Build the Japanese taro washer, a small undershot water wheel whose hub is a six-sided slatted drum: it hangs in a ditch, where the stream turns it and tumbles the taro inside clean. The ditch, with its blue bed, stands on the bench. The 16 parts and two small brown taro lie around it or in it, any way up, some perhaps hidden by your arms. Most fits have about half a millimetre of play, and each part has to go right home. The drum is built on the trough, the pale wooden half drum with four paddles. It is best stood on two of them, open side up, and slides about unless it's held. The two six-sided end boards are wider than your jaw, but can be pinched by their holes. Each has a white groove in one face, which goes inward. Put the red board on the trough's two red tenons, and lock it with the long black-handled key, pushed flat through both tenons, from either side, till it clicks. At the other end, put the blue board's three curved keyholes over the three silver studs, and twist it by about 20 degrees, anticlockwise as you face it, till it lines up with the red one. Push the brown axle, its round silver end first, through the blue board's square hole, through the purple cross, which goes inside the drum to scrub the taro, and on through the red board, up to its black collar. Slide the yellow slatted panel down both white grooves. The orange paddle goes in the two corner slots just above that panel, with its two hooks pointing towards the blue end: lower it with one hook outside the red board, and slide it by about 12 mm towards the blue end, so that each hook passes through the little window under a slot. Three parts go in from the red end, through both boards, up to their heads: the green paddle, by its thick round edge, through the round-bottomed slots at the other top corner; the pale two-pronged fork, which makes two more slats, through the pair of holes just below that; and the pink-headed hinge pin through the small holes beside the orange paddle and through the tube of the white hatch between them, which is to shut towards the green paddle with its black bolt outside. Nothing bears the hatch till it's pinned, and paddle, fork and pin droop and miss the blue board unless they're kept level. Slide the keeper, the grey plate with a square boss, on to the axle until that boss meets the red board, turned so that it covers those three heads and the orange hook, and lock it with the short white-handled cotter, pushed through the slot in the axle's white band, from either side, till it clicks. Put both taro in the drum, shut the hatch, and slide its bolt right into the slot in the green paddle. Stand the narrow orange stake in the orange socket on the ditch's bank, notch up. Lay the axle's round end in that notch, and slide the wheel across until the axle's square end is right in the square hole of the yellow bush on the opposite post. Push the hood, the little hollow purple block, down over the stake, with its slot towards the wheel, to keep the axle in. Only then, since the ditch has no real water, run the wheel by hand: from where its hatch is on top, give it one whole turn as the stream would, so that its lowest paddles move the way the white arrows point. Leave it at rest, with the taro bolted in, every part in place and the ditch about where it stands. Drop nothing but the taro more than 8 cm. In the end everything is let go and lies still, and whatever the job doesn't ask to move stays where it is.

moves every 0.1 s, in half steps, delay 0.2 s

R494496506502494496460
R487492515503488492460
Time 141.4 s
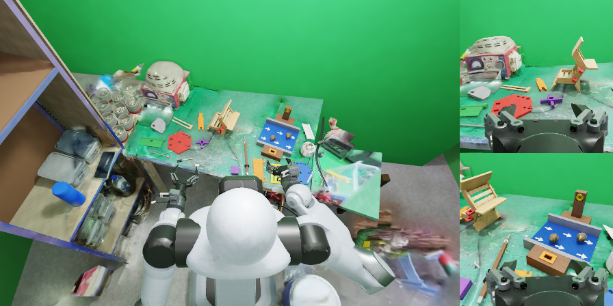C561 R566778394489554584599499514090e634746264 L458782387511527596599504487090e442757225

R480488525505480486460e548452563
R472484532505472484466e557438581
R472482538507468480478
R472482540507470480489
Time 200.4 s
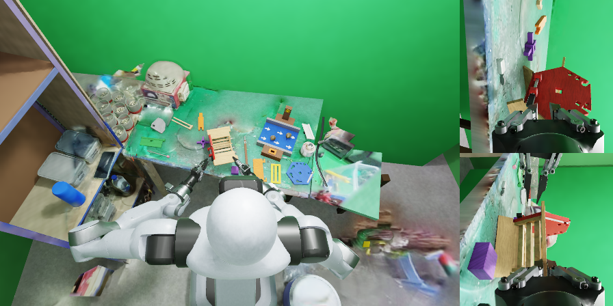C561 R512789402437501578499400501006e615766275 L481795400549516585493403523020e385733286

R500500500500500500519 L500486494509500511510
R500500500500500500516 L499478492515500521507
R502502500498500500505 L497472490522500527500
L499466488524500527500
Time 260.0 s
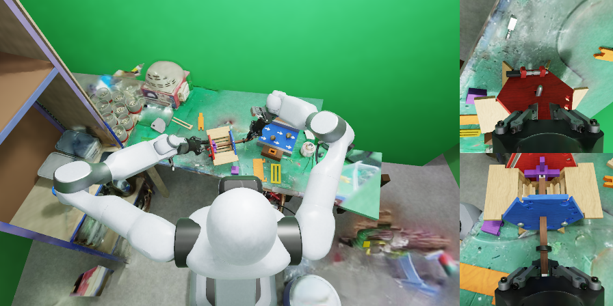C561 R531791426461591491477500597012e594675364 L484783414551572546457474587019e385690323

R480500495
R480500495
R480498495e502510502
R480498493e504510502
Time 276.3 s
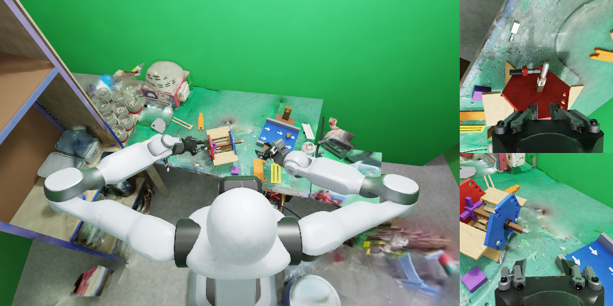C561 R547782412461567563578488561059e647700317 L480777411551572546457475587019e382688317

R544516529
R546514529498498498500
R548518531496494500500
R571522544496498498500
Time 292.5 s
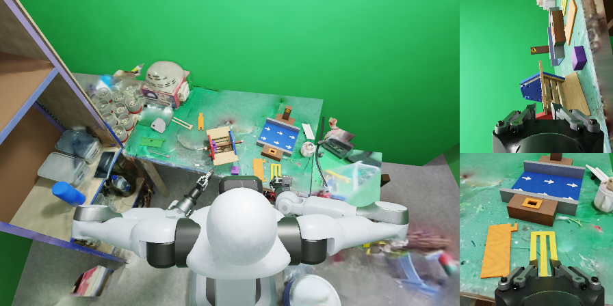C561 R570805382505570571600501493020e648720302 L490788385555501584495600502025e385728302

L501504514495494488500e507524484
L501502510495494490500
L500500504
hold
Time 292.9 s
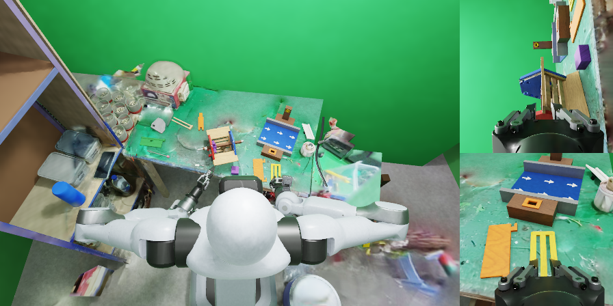C561 R570805382505570571600501493020e648721302 L490789387552500586501600499025e386731301

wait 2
R501512512 L511500513500502502500
R501522522502500498500 L520502527
R501516516 L513498523
R499512512 L511500519
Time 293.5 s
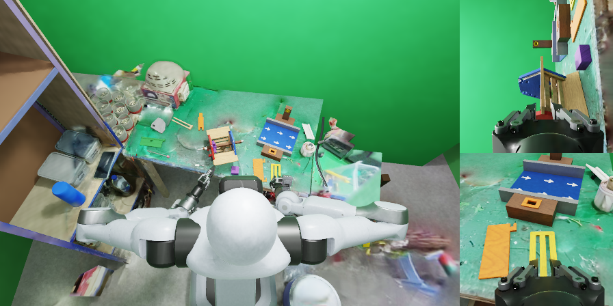C561 R571808384505570571600500492020e647721302 L492789389552500585501600499025e387732302

R499512514 L509502519
R499514514 L511500521502502500500e508514497
R499512512 L507500518e506514494
R497508510 L505504514
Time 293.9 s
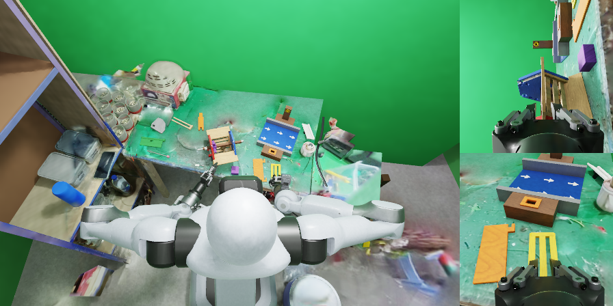C561 R571810387506570571600500492020e646723304 L495788393553499585501600500025e388734303

R499506510 L507502512
R499506510 L509502513
R499506510 L507500516
R496504506 L505500510
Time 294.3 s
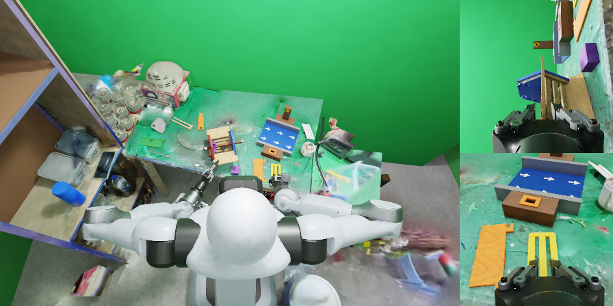C561 R571812388506570571600500492020e646724305 L496789395553499585501600500025e389736303

R496502504500500500481 L500502506500500502475
R498500502500500500481 L500502502500500502475e499504490
R498500500498500500490 L500500502500500500485e499506490
R498500500498500500490 L498500500500500500494
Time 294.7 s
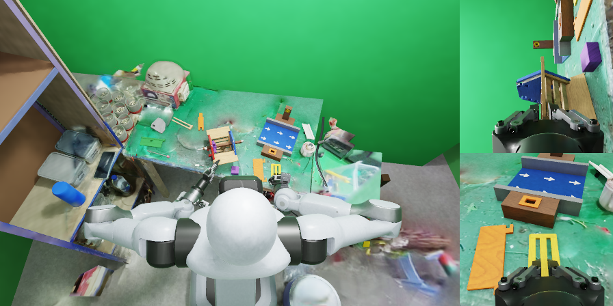C561 R571812389506570571600500492011e645725305 L497789397553500585500600500006e390737304

R498500500500500500490 L500500500500500500494
L500500500500500500494
hold
hold
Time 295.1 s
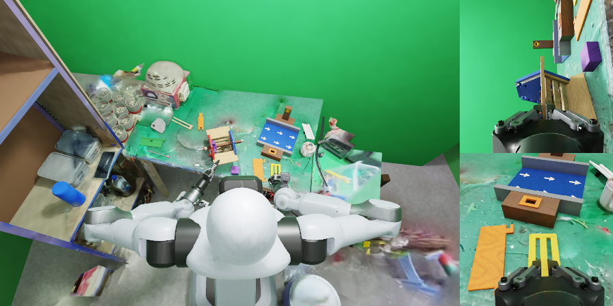C561 R571812389505570571600500492011e645725305 L497789397553500585500600500006e390737303

hold
hold
R500482500
R500464500
R498452502
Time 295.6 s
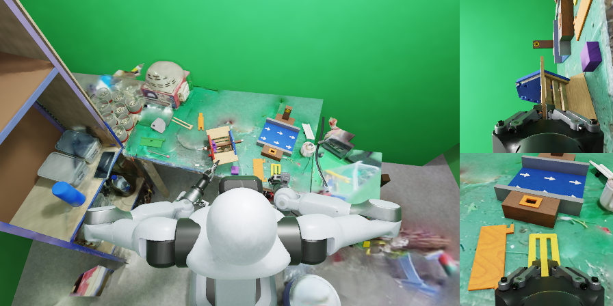C561 R571812389506570571600500492012e645725305 L497789397553500585501600500006e390737303

R498452504
R498470504
R500486504
R500496500
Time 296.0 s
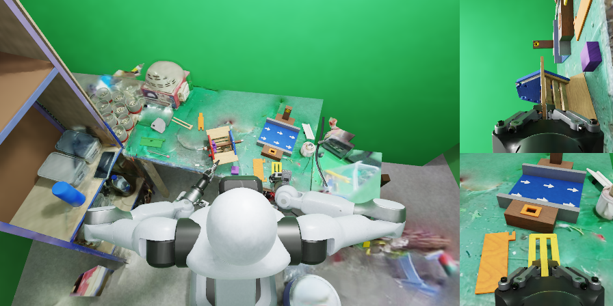C561 R571804389506570571600500492012e647722304 L497789397553500585500600500006e390737303

hold
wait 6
R496490504504494496490
R493478508506488494490
R485466513509480491490
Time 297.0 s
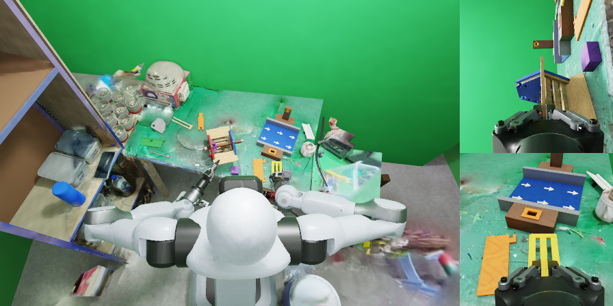C561 R571803390505569572600499494012e647720304 L497789397553500585500600500006e390737303

R481454517515472489490
R479450517515470487490
R479450517515470485490
R477448517517470487490
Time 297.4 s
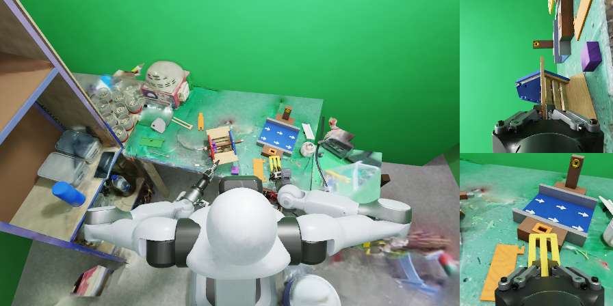C561 R568794393497562578599490511012e649716302 L497789397553500585500600500006e390737303

R479450517515470487490
R479450517515470485490
R479446519517470485490
R479450517515470487490
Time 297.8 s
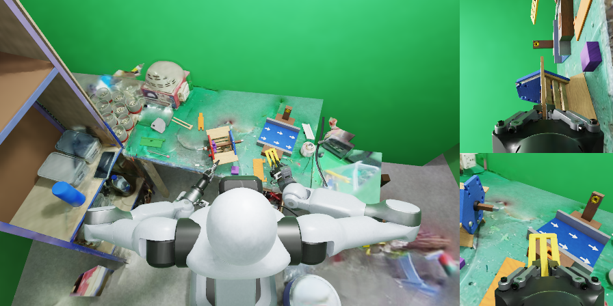C561 R563784397486554583593479529012e651711299 L497789397553500585500600500006e390737303

R479450519515470487490
R475452522517470485490
R473456522517470485490
R467464522515470485490
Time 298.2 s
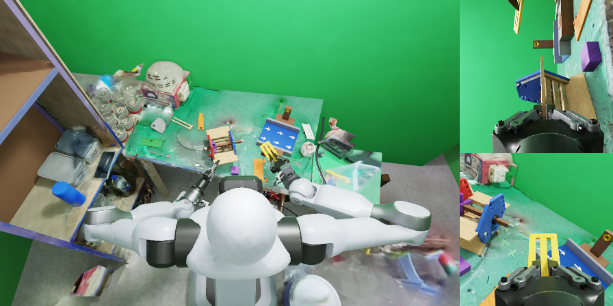C561 R558774401472546584582466546012e652705296 L497789397553500585500600500006e390737303

R465466522517470485490
R457472523517470487490
R451478523517470487490
R445482521517470487490
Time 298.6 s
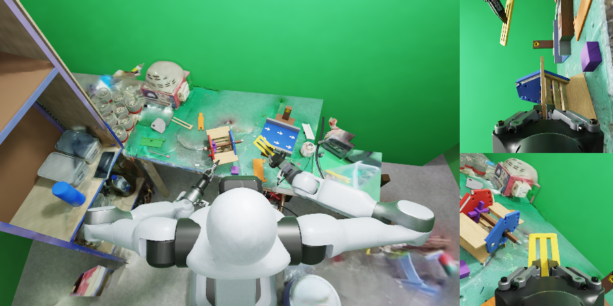C561 R549765405456539581563449559012e652704297 L497789397553500585500600500006e390737303

R441486522515470487490
R435492522515470487490e486538537
R433494522517470487490e483542541
R461500513510484493490
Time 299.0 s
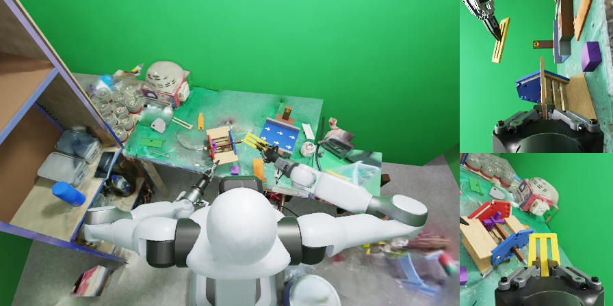C561 R536762409442535574543436564012e650708303 L497789397553500585500600500006e390737303

R461502514509484491490
R441500516513474487490
R455502511507482492490
R459504515509482491490
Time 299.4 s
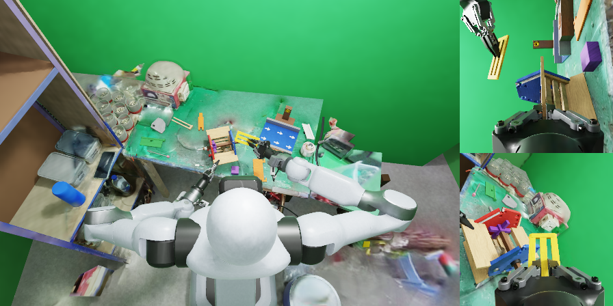C561 R525761412433533566527427563012e647713310 L497789397553500585500600500006e390737303

R441504516513474487490
R457502513510482493490
R459502513509482491490
R445506514511476487490
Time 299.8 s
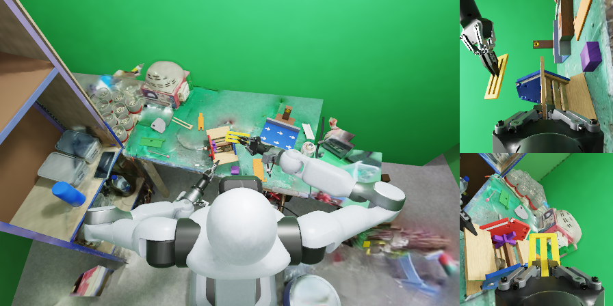C561 R516761414426533559514422560012e643717319 L497789397553500585500600500006e390737303

R455500513510482493490
R467504512508486494490
R463508510507482490490
R457500511509482491490
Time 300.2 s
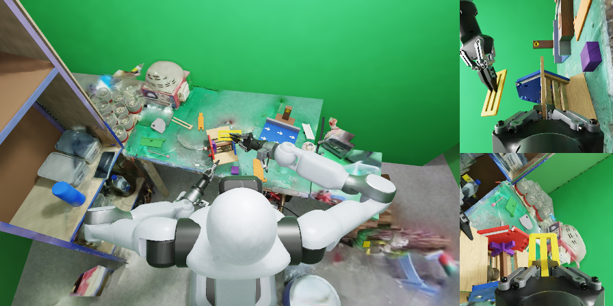C561 R507762416421534551501417556012e638719326 L497789397553500585500600500006e390737303

R477502509506492496490e483512519
R482508503504492496490
R480508503504490496490
R480506503504492496490
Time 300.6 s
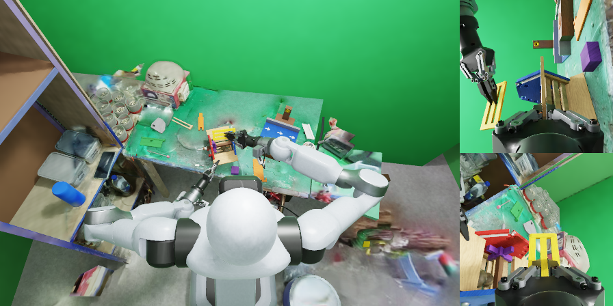C561 R501761418418535546493414551012e635720331 L497789397553500585500600500006e390737303

R492512499
R497516492
R499518492
R499520490
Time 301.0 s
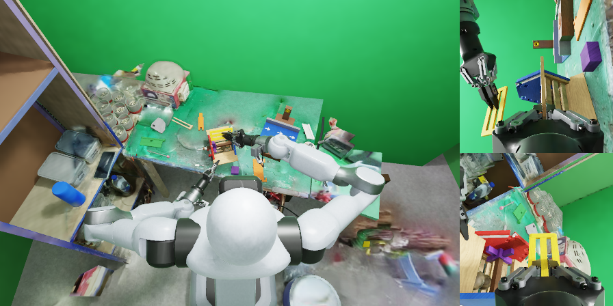C561 R498762418417535544489413549012e633721333 L497789397553500585500600500006e390737303

R499520490
R499514492
R500508494
R500504496
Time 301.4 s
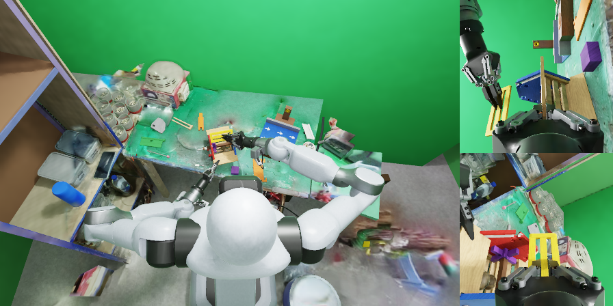C561 R498765417417535544489413549012e633721333 L497789397553500585500600500006e390737303

R500504496
R500504498
hold
hold
hold
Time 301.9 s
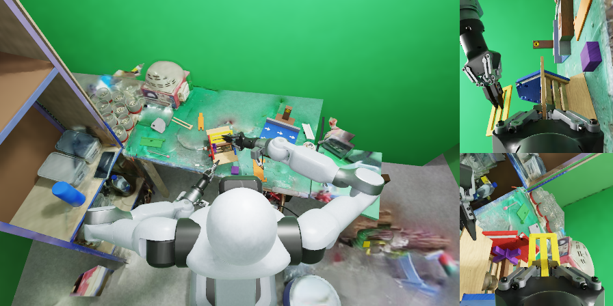C561 R498765416417536543489414549012e633721333 L497789397553500585500600500006e390737303

hold
R500506498500498498506
R500510496500496498500
R502510496
R502510496500498498500
R500510496
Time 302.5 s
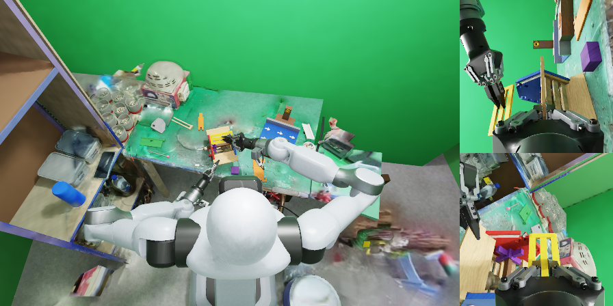C561 R498766416417536542487414549012e633721332 L497789397553500585500600500006e390737303

R502510496
R502510494
R502508494
R500504496
